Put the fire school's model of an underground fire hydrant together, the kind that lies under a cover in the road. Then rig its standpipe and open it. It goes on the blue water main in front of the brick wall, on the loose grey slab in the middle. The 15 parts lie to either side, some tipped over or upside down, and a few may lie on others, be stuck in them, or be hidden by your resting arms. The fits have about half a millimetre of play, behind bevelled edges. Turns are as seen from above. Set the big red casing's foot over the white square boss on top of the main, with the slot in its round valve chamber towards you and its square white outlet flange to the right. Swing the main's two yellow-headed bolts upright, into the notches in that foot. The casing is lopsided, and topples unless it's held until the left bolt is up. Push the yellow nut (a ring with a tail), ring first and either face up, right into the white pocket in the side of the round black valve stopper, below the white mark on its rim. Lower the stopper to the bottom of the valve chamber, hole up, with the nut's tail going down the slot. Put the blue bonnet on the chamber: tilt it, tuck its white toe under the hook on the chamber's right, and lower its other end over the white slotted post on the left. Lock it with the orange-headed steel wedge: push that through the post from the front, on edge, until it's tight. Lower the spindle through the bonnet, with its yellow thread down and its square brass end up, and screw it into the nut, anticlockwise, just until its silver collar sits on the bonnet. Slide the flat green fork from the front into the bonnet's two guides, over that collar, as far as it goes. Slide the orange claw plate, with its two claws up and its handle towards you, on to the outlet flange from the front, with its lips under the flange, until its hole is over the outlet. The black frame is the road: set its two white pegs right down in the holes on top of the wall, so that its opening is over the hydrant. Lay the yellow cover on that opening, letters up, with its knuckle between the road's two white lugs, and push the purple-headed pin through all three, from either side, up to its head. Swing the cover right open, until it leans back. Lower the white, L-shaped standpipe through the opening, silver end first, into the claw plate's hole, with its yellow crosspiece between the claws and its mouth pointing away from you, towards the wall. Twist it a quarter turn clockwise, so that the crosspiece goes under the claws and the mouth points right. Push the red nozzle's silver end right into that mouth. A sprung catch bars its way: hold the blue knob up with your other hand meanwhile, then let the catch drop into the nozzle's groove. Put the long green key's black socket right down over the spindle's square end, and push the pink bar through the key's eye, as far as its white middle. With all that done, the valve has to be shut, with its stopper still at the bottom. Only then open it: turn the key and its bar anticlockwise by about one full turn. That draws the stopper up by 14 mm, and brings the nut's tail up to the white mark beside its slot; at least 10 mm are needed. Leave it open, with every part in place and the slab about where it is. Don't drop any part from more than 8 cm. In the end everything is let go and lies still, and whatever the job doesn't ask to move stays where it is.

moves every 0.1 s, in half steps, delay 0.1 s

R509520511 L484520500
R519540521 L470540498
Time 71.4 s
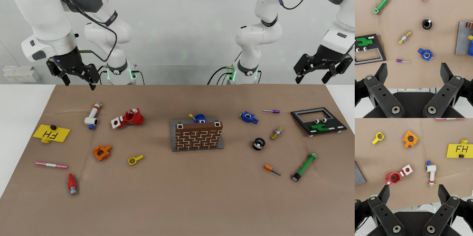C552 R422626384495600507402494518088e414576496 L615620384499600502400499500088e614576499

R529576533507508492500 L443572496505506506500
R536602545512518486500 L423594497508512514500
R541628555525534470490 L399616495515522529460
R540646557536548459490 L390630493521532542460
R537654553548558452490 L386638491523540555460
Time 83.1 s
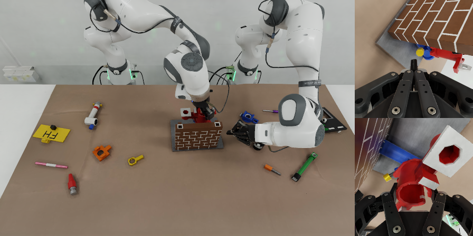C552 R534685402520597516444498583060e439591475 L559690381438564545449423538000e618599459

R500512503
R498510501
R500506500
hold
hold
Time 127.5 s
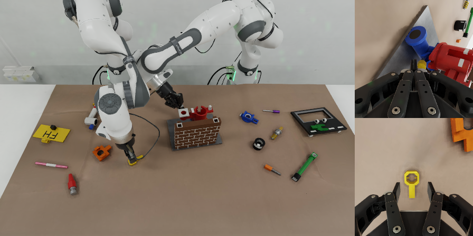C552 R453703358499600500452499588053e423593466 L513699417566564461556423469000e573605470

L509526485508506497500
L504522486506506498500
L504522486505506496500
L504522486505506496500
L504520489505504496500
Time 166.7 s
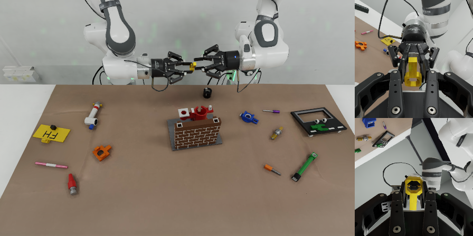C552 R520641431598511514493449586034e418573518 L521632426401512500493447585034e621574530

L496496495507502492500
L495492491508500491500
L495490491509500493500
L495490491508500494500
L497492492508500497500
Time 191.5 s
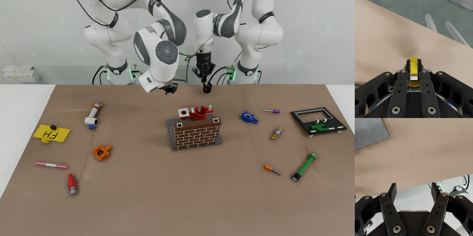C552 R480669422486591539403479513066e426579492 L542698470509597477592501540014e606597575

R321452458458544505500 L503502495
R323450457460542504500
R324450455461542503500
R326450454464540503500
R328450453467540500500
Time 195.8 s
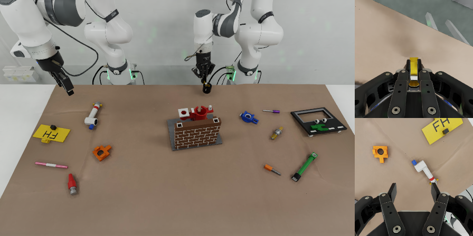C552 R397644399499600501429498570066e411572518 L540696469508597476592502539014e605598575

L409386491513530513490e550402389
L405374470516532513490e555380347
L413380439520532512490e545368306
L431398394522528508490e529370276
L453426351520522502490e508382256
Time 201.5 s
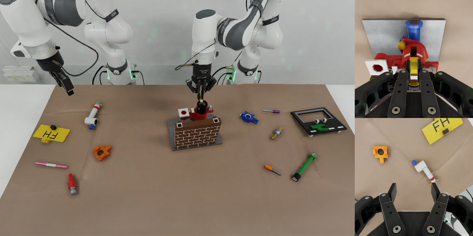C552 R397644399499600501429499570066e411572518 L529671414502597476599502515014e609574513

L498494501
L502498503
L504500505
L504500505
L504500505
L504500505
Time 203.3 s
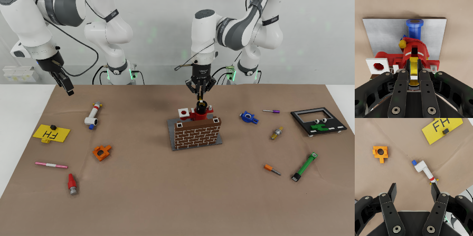C552 R397644399499600501429499570066e411572518 L529671414502597476599501515014e608574512

L502512503
L502516503
L502520503
L501522502
L498520501
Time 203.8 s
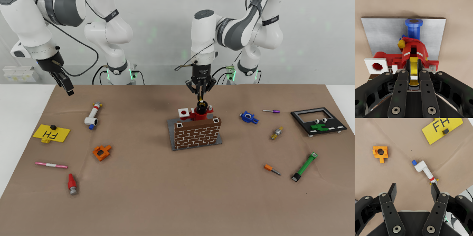C552 R397644399499600501429499570066e411572518 L530672414503597476599501516014e608574512

L497518500
L496516498
L496514498
L496514498
L496514498
L497514500
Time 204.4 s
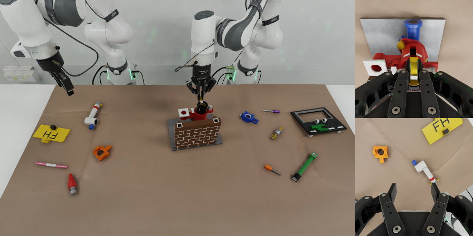C552 R397644399499600501429499570066e411572518 L530672414503597476599501516014e608574512

L499510498
L500506500
hold
hold
hold
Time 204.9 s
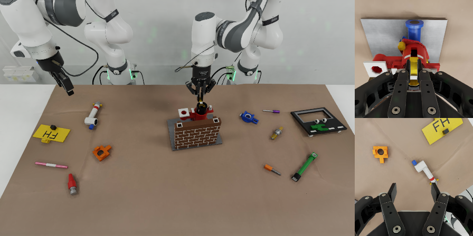C552 R397644399499600501429499570066e411572518 L530674414502597475599502516014e608574512

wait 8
L500506500
L500512500
L500514500
L501518502
L500520503
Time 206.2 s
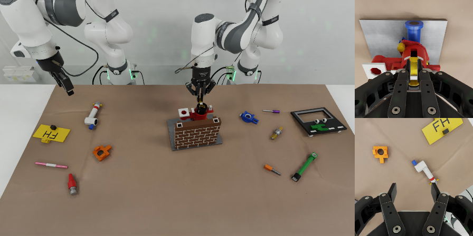C552 R397644399499600501429499570066e411572518 L530675414503597476599501516014e608574512

L501518502
L501518502
L501520502
L501520502
L501524502
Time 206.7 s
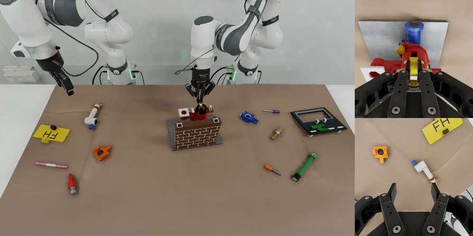C552 R397644399499600501429499570066e411572518 L529677414503597475599501516014e607574511

L501528502
L501528502
L500528500
L502528499
L500524497
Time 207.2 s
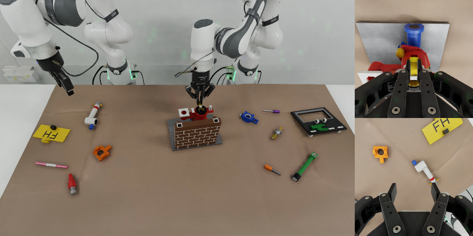C552 R397644399499600501429499570066e411572518 L529681414503597475599501516014e606574510

L502522496
L501522494
L502520493
L502520493
L501520494
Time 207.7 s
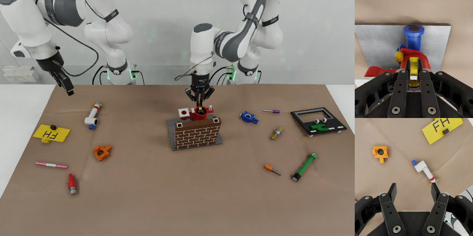C552 R397644399499600501429499570066e411572518 L530684414503597476599501516014e605575508

L502520496
L501520494
L501516494
L501512494
L501508494
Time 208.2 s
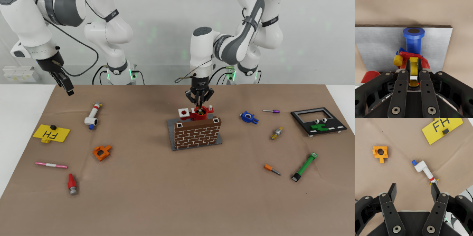C552 R397644399499600501429499570066e411572518 L529687414503597476599501516014e604575507

L502504496
L502504496
L502504496
L502504496
L502504496
L502504496
L502504496
L502504496
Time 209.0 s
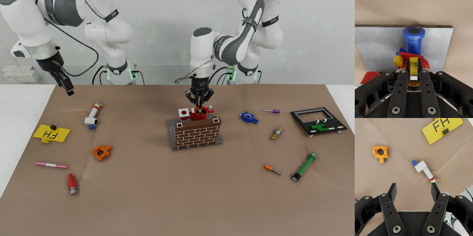C552 R397644399499600501429499570066e411572518 L529688414503597476599501516014e604575507

L502502496
L502500499
L500498500
L500498500500500500515
L500498500500500500515
L500498500500500500515
L498498501500500500506
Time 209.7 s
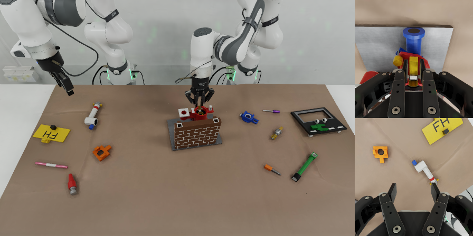C552 R397644399499600501429499570066e411572518 L530688414503597475599501516026e604575507

L497498505
L497498505
L497498505
L498498504
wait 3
L497474510
L498448517
L504404528
L513368538
L564372539509488508500
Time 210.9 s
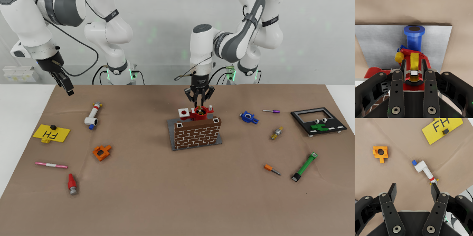C552 R397644399499600501429499570066e411572518 L529683414503597474599501516029e606575509

L614396537519478518500
L658444523530466528537
L684486513534458534537
L690518508540450537535
L680534508544446536523
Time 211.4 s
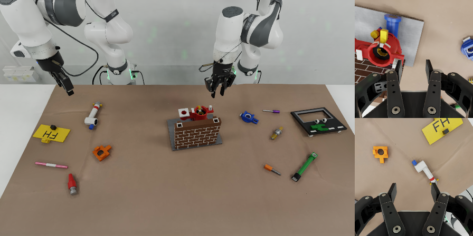C552 R397644399499600501429499570066e411572518 L553669415498599486592508538049e618573521

L667540508546444535511
L657542505547446534500
L648552503546450530500
L643564497544454526500
L603588495535466521500
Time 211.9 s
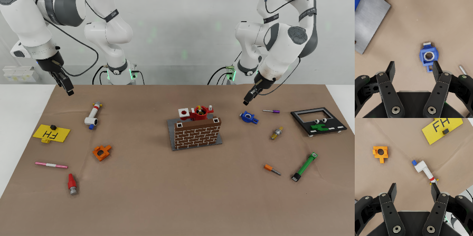C552 R397644399499600501429499570066e411572518 L589678416482598509568506573066e623574521

L567602495526478517500
L519600498518490514500
L487594500509498511500
L472578500503502510500
L468562502500502510500
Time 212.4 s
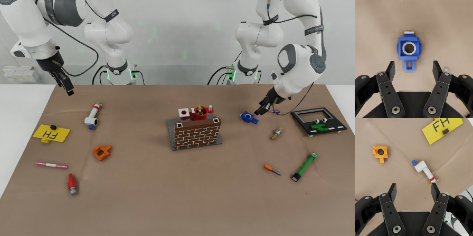C552 R397644399499600501429499570066e411572518 L602696417476595520556497583066e620574509

L472534500497502510500
L475514497496504511500
L478502495496504511500
L479498493496504511500
L479498493496502511500
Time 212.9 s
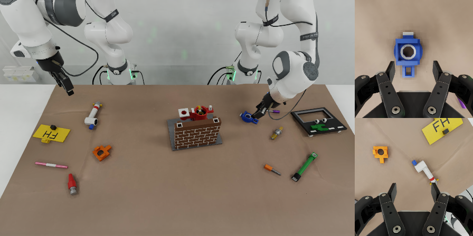C552 R397644399499600501429499570066e411572518 L601702418476595521556495583066e618574505

L479498493496502511500
L482498494497502510500
L488500497498502507500
L494500499
hold
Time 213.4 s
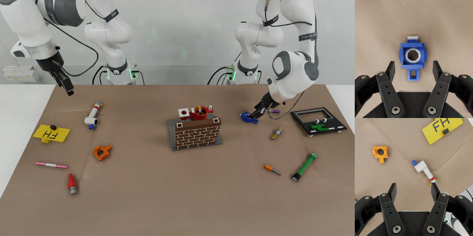C552 R397644399499600501429499570066e411572518 L599702417472594520557500582066e618574505

hold
hold
hold
hold
hold
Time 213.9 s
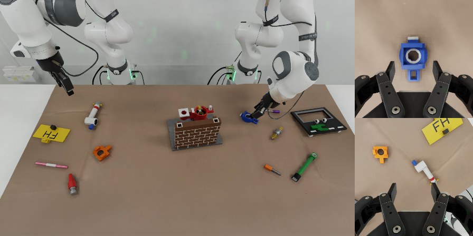C552 R397644399499600501429499570066e411572518 L599702417471594520557500582066e618574505

hold
L496512501
L492522503
L489534506
L489540506
L489540506
L491538505
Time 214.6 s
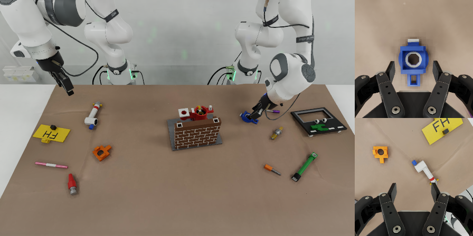C552 R397644399499600501429499570066e411572518 L597706418471594519557501582066e618575504

L491534505
L491532505
L494522502
L496514501
L496506498
